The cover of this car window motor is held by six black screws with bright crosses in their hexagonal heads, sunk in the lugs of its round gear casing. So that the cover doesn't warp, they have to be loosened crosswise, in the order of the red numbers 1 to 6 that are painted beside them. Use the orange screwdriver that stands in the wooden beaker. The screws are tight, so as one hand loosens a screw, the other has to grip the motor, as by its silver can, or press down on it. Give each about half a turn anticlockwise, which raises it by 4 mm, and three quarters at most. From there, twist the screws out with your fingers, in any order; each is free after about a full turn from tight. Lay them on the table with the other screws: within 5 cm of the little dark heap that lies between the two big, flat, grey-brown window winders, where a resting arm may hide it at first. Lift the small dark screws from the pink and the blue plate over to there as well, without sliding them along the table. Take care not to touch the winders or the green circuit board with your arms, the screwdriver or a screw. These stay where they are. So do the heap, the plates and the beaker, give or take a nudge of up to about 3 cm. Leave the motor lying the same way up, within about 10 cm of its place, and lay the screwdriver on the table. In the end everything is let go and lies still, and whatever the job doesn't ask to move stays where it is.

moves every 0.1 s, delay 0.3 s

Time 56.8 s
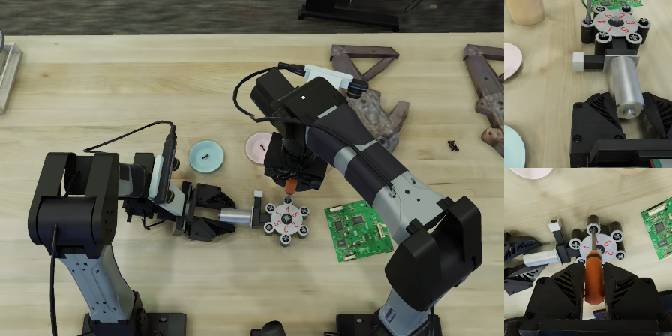C568 R518690319499600497596500471020 L490716310595529492492499400029

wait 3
R500501500
R500502500500499500490
R500502500500497500490
R500501500500484500490
R500500500500471500490
R499500500500452500490
R500500501500438500490
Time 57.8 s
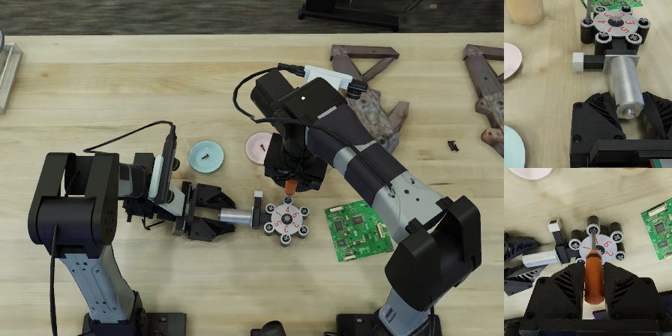C568 R518691319499600497596500473020 L490716310595529492492499400029

R500500501500427499490
R500499501500420499490
R499499501500416498490
R499499502500414498490
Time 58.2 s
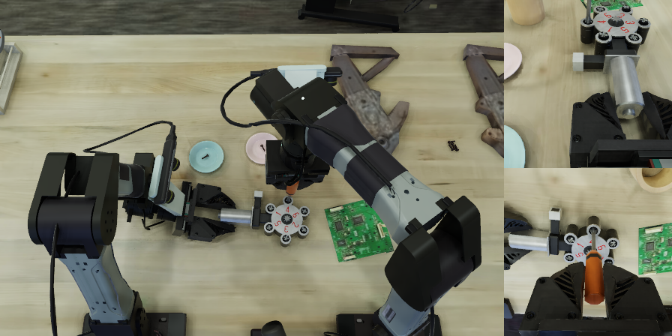C568 R518691319499600497599501513020 L490716310595529492492499400029

R499499502500413498490
R499499501500413498490
R499499501500414498490
R499499500500415499490
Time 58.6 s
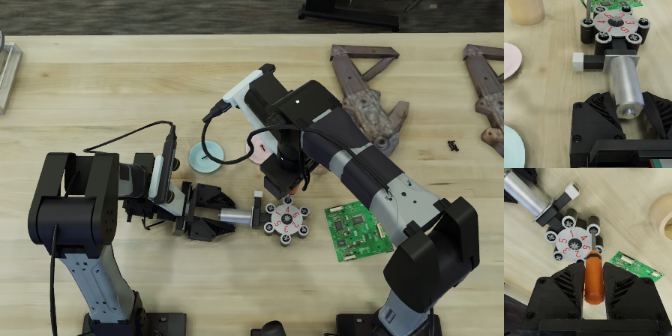C568 R518691319501600498563501578020 L490716310595529492492499400029

R499499500500415499490
R499498500500416499490
R499499499500423499490
R499499499500431499490
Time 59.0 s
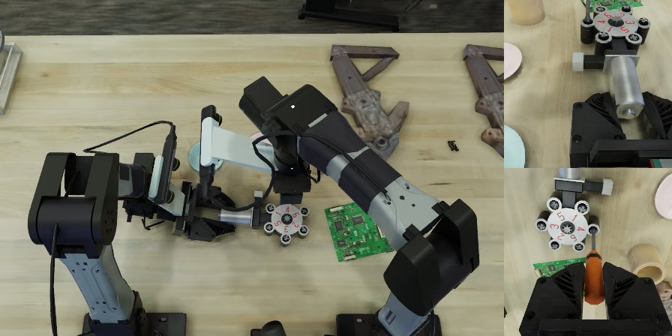C568 R518690318502600500487501599020 L490716310595529492492499400029

R499499499500447499490
R499500500500461499490
R499499500499476499490
R499498500499486500490
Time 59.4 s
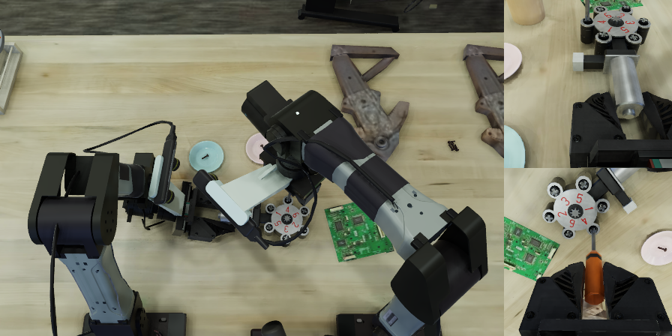C568 R518690318501600502426500567020 L490716310595529492492499400029

R499491500500492500490
R499484500500495500490
R499481499500499500490
R498482498500502500490
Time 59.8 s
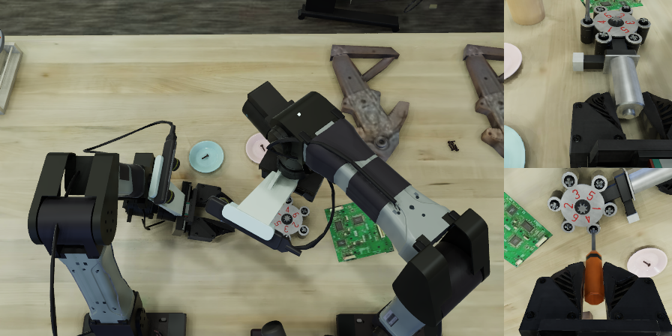C568 R518690318501600502412500547020 L490716310595529492492499400029

R494490486498515499490
R488495476496528499490
R479497467497548499490
R475497463497563500490
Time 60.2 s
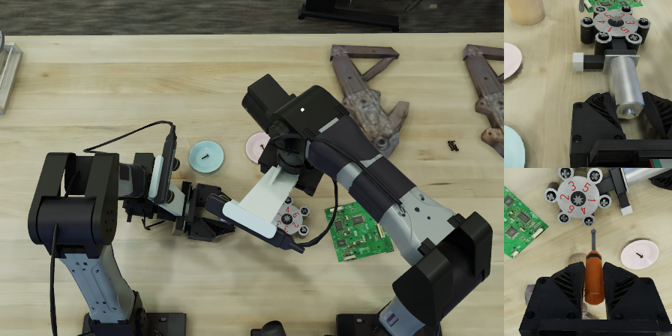C568 R517685320500600505411498546020 L490716310595529492492499400029

R478498468498575500490
R484499474497582500490
R491503485497585499490
R494508491496586498490
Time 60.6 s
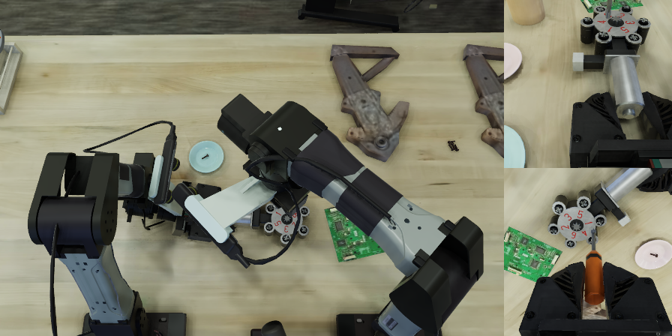C568 R511685311502600504436498577020 L490716310595529492492499400029

R495512494495586497490
R495513496495585497490
R496510496496583498490
R496508496497581498490
